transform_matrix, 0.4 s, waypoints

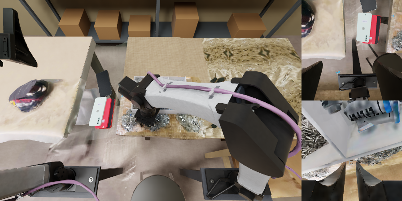R 201 29 15, 3 0 -100, -44 -90 -1, 17. L 279 339 317, 47 -1 -88, -2 -100 0, 87. Camera 50 -3 571, 43 1 -90, 1 -100 -1
right matrix: 0.900 -0.436 0.025 0.201 -0.436 -0.900 -0.002 0.029 0.023 -0.009 -1.000 0.015; gripper: 0.017
left matrix: 0.881 -0.022 0.473 0.279 -0.017 -1.000 -0.015 0.339 0.474 0.005 -0.881 0.317; gripper: 0.087

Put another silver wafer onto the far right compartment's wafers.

right matrix: 0.900 -0.436 0.025 0.201 -0.436 -0.900 -0.002 0.029 0.023 -0.009 -1.000 0.013; gripper: 0.000
left matrix: 0.880 -0.022 0.474 0.279 -0.017 -1.000 -0.015 0.339 0.474 0.005 -0.880 0.317
